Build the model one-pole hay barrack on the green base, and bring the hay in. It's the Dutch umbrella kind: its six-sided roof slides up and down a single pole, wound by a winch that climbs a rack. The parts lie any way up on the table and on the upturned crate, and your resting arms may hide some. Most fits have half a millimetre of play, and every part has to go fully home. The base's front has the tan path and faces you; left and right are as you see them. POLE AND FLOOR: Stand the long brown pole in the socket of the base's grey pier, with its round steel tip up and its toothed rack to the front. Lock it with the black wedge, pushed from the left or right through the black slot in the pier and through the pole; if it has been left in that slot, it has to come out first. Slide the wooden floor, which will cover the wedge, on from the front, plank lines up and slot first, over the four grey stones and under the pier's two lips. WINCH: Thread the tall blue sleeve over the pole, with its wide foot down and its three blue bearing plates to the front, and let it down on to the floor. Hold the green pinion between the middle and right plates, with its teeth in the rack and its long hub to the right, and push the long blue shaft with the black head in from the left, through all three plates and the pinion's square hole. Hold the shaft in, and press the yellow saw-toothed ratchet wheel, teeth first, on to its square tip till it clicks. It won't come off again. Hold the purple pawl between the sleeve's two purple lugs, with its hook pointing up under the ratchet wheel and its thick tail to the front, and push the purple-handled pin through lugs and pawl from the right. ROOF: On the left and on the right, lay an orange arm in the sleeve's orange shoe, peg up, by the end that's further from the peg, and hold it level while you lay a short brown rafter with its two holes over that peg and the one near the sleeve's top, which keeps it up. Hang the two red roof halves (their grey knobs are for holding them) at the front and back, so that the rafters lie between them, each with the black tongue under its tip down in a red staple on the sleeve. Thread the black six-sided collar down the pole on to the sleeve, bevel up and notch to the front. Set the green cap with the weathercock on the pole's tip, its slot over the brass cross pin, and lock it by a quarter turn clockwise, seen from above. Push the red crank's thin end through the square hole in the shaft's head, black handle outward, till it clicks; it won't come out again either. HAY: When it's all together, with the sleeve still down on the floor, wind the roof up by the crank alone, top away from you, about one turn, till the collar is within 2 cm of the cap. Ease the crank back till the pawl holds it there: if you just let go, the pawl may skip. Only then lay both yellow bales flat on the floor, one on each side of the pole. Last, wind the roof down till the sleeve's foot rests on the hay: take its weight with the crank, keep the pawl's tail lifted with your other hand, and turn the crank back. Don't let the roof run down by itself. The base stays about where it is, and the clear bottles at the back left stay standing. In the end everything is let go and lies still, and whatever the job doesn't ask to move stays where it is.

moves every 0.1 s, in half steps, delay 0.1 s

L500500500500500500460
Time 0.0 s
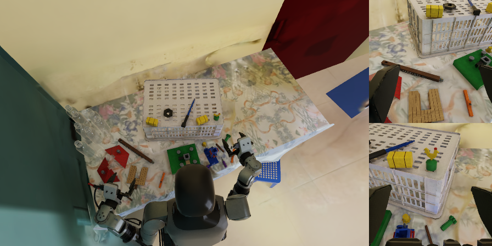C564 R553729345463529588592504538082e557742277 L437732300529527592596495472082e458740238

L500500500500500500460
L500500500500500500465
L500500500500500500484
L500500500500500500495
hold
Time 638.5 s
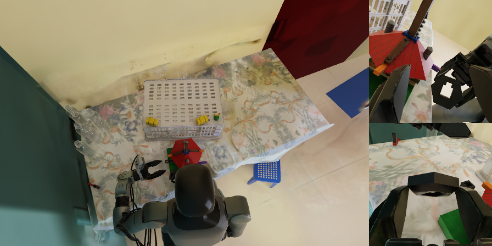C564 R485760305407524526525493597046e550743252 L476745314593505535534453419060e440732253

L491460516526504510500
L491462516526504512500
L491464514523504513500
L492464512524504512500
L492462512524504512500
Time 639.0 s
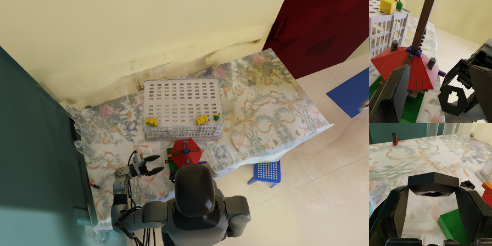C564 R485760305407524526525493597046e550743252 L474739317594506534534469411060e438730255

L492460512526504512500e484480510
L495462511524504512500e484478510
L497460510524504510500
L500460508522504509500
L497456510524504510500
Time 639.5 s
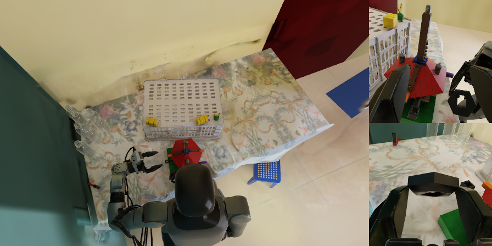C564 R485760305407524526525493597046e550743252 L473732319594510532534485407060e435727257

L497458510524504510500
L498460508524504510500
L498460506526506512500
L498458506527506515500
L499462504523504513500e487478509
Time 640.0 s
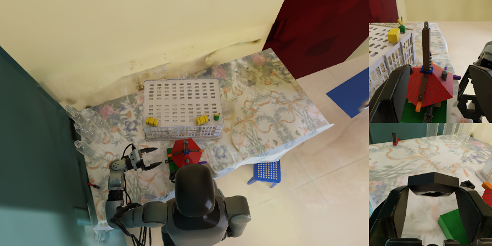C564 R485760305407524526525493597046e550743252 L473725321594511531531503405060e434725259

L499462502524504512500e487476507
L499458502524506510500
L501456503526506510500
L501462503520506508500
L502466501520506508500
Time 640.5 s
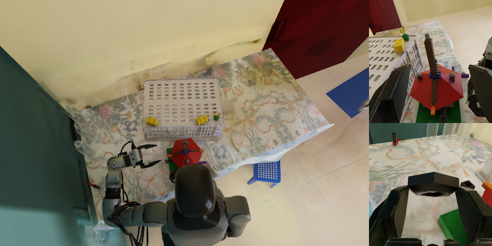C564 R485760305407524526525493597046e550743252 L473719321594515529526520405060e432722261

L500466500522504511500
L500474500517502507500
L500482500511502505500
L499488502506500502500e496490501
L497490501
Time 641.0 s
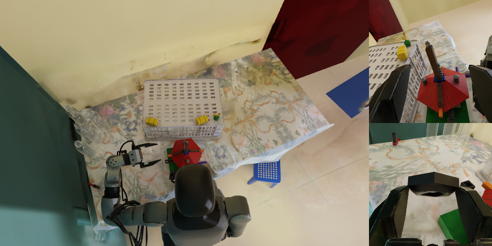C564 R485760305407524526525493597046e550743252 L473716321595516528523528407060e432721262

L497490501
L499492502
L499492502
L499492502
L497492501
L497492501
L497492501
L498492499
L498492499
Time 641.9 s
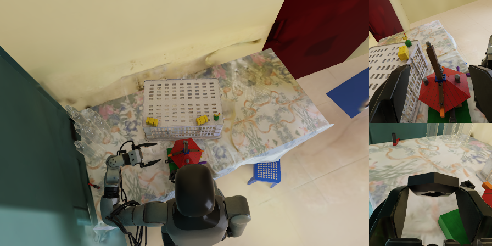C564 R485760305407524526525493597046e550743252 L473715321594517528523528407060e431720262

L499494502
L499494502
L499494502
R501490503504496499490 L499494502
R500480506511490499490 L497494501
R499470510516486497490 L497494501
R499468510518484497490 L497494501
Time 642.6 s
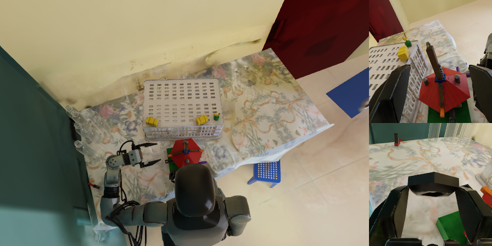C564 R485758306405523522520488597046e551743254 L473715321594516529523528407060e431720262

R501462511521482494490 L500494500
R502458513525480493490 L500494500
R502452513530476490490 L500496500
R503454511533476489490
R505454510533476487490
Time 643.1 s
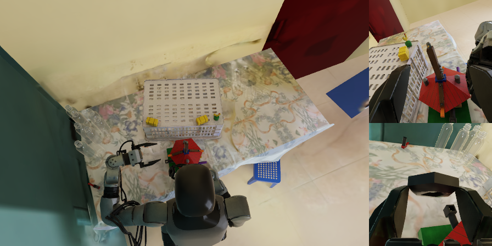C564 R485748308404525510501468595046e553744263 L473715321594516529523529407060e431720262

R507456511535476488490
R509460511536478486490
R509462511538478487490
R508462509538480487490
R509464511538480487490
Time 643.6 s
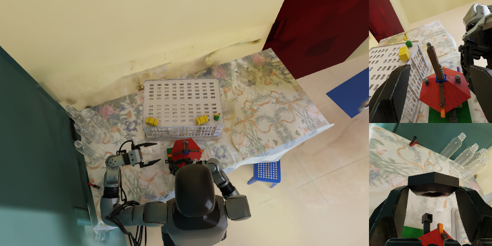C564 R486739309406533499480445581046e556742275 L473715321594516529523529407060e431720262

R511466512540482487490
R512468514540482485490
R510468514540482485490e524468558
R512468516540484485490e526462558
R511470512538484487490
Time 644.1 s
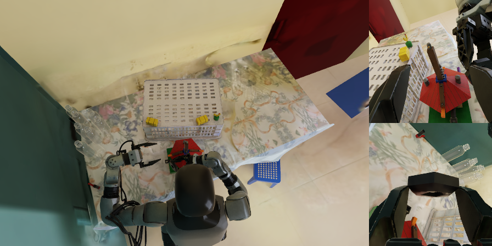C564 R488733311411546496460428557046e559737287 L473715321594516529523529407060e431720262

R509468513537484488490
R509470518540484485490
R512470521540486485490e521450546
R515472526540488485490e526446544
R514474523540488485490
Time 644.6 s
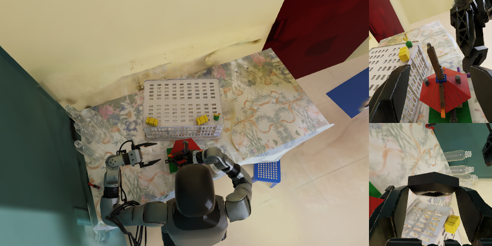C564 R491728314418557499445421527046e562729296 L473715321594516529523529407060e431720262

R510470522540486487490
R513470527540490485490
R515470532543490484490e516440530
R516468536543492484490e519436527
R516470536542492486490
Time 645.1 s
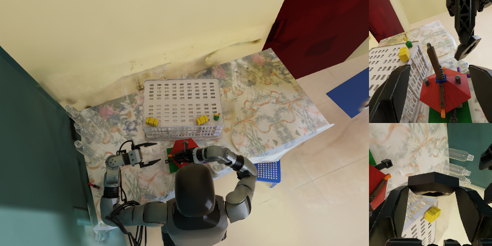C564 R493723317426566509433426495046e565718303 L473715321594516529523529407060e431720262

R511468531540490487490
R516466536542492486490
R517464541545494484490e510440514
R518466543545496483490e514438510
R519466541543496482490
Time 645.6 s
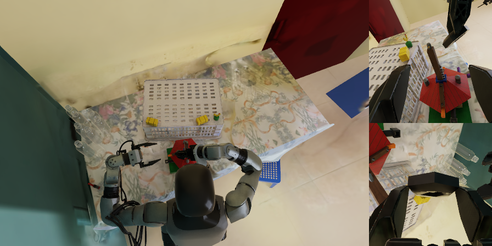C564 R496718321433572521426441467046e567708307 L473715321594516529523529407060e431720262

R517470541541494483490
R519470546543496482490
R519472548544496480490
R519474548544498480490e502454501
R518482550543498478490e502458501
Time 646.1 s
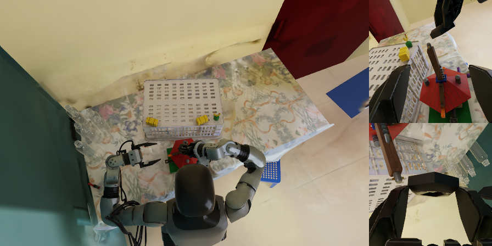C564 R499716327443574536422466447046e567700308 L473715321594516529523529407060e431720262

R516490549541498477490
R508490536528500485490
R503490530524502491490
R499490529521502494490
R497490529523500493490
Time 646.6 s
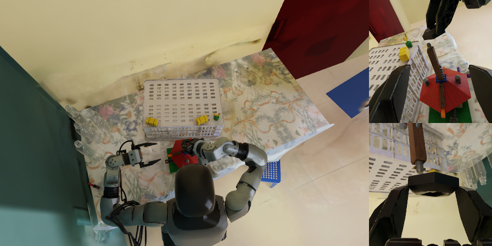C564 R501719332452574547421488440046e566696309 L473715321594516529523529407060e431720262

R498488527521500494490
R499486525518502495490e497484501
R499488525518502497490e497484501
R496490526518502497490
R497486524515504500490
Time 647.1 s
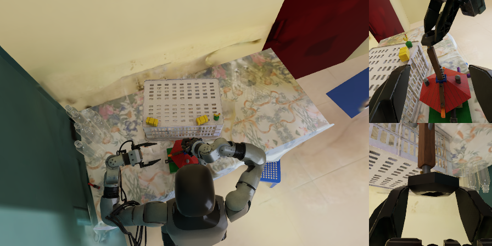C564 R501722334457574551423499436046e565695309 L473715321594516529523529407060e431720262

R496478520511504504490
R497474518511504505490
R497474518511504505490
R497472518508504507490
R497472518508504507490
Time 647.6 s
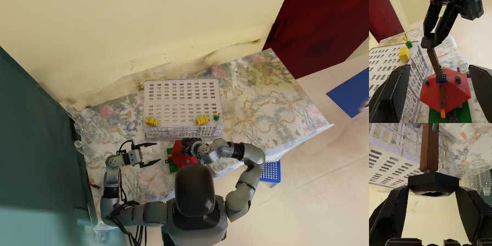C564 R501723334458574553423501436046e565695310 L473715321594516529523529407060e431720262

R497474516508504507490
R497472518508506507490
R497472518508506507490
R497474518508506507490
R497474516508504507490
R497474516508504507490
R497472516508504507490
R498472518508506507490
R499476523508508509490e500498500
R499478531511512512490e503504499
R499478535514512515490e504508499
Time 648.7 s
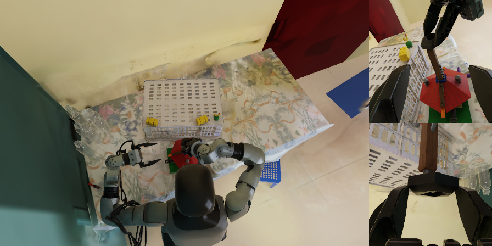C564 R501723335457573553423500437046e565696310 L473715321594516529523529407060e431720262

R499478529511510512490e503504499
R499476523510506507490
R498470520510506507490
R498470518508506507490
R498470518508506507490
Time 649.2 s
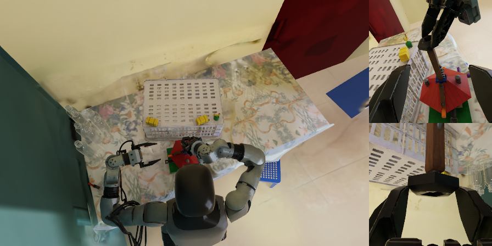C564 R501724336457571556421500438046e565697309 L473715321594516529523529407060e431720262

R497470518508506507490
R497470518508504507490
R497472518508504507490
R497472516508504507490
R498472518508506507490
R498472518508506507490
R498472518508506507490
R499472516508506507490
R499472516508506507490
R497472516508504507490
R498472518506504506490
R498472518506506506490
R498474518508506507490
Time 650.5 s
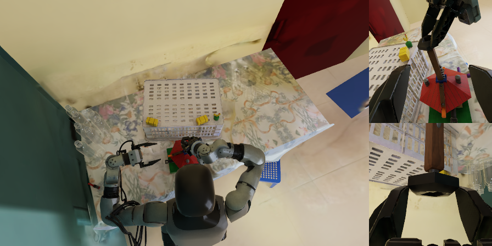C564 R501723336457571556421501438046e565697309 L473715321594516529523529407060e431720262

R497474518508506507490
R495476515508504509490
R497478516508504507490
R498480518508504507490
R498480518508506507490
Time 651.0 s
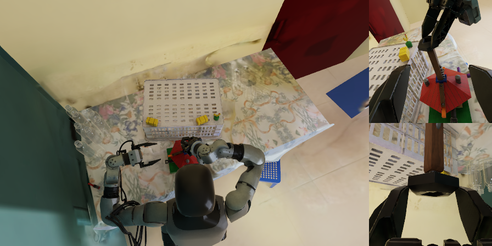C564 R501724336457571556421500438046e565698309 L473715321594516529523529407060e431720262

R498484518508506507490
R497484518508506507490
R497484518508504507490
R497484518508504507490
R498484518508506507490
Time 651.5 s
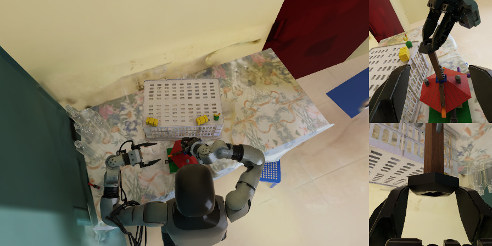C564 R501726336456571556421500438046e565699309 L473715321594516529523529407060e431720262

R498484518508506507490
R497484518508506507490
R496484520508504507490
R497480518508504507490
R498478518508504507490
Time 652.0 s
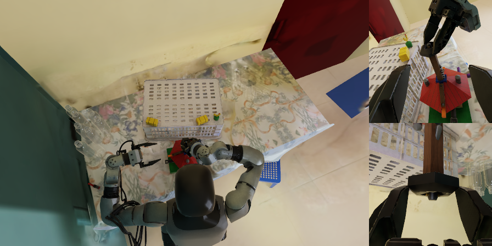C564 R501728336456570556421500438046e565701309 L473715321594516529523529407060e431720262

R498476518509506505490
R498476518509506505490
R498476518506506506490
R498472518508504507490
R498472518508504507490
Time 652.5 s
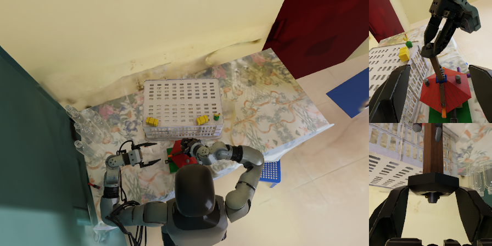C564 R501728336456570556421500438046e565701309 L473715321594516529523529407060e431720262

R500472521508506507490
R500472521508506507490
R500474521508506507490
R500472521509506505490
R500472521509506505490
R500474519508506507490
R498474518508504507490
R498474518508506507490
R500472521509506505490
R498472520508506507490
R498486520508506507490
R496500520509506505490
R498508520509506505490
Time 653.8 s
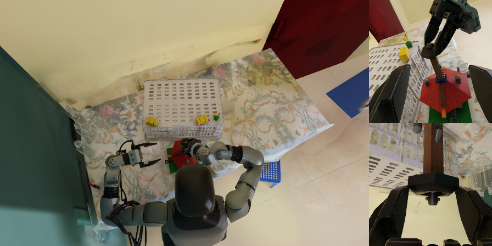C564 R501730336457571556421500439046e565702309 L473715321594516529523529407060e431720262

R496510520509504505490
R498496520509504505490
R495494522511506505490
R497496522509506505490
R497498522509506505490
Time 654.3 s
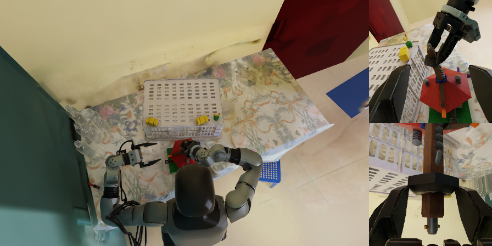C564 R500736336457571556421501439046e565706308 L473715321594516529523529407060e431720262

R497488522509506505490
R497488522509506505490
R497490522508506507490
R497492522508506507490
R497492522509506505490
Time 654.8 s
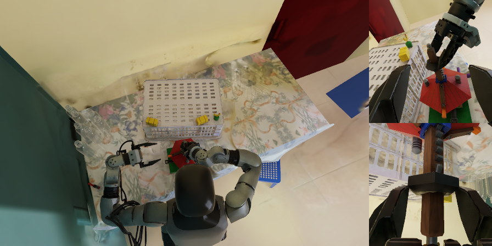C564 R500740336458571557421501439046e565708308 L473715321594516529523529407060e431720262

R497488522509506505490
R497484522507504504490
R497480522506504506490
R498478520508504507490
R498476520509506505490
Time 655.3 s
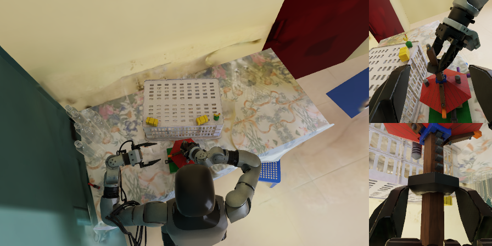C564 R500741336458571556421501439046e565709308 L473715321594516529523529407060e431720262

R498476520509506505490
R498476520509504505490
R496474520508504507490
R498474520508504507490
R498474520508504507490
R498474520508504507490
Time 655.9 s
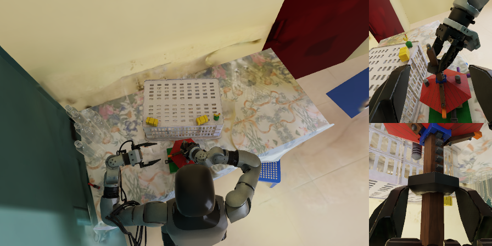C564 R500741336458571556421501439046e565709308 L473715321594516529523529407060e431720262

R498474520509506505490
R498474520509506505490
R498474520508506507490
R496474520508504507490
R496474520508504507490
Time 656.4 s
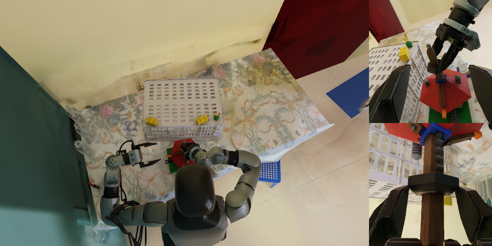C564 R500741336458571557421502439046e565710307 L473715321594516529523529407060e431720262

R497490522507504504490
R497504522506502506490
R497514522507502504490
R495512522509502505490
R495502524509504505490
R495498524506504506490
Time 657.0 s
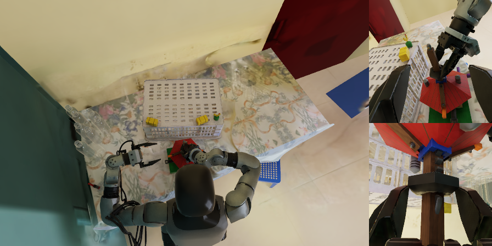C564 R500748336458571556421501438046e565713306 L473715321594516529523529407060e431720262

R495496524506504506490
R497496522506504506490
R495494522509502505490
R495488522509502505490
R495488524509504505490
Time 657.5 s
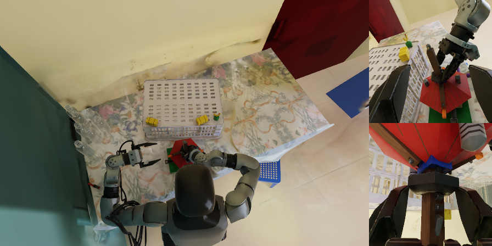C564 R500752336457572555422501437046e565714305 L473715321594516529523529407060e431720262

R495492522508504507490
R495492522508504507490
R495484522508504507490
R495480522507504504490
R495480522507504504490
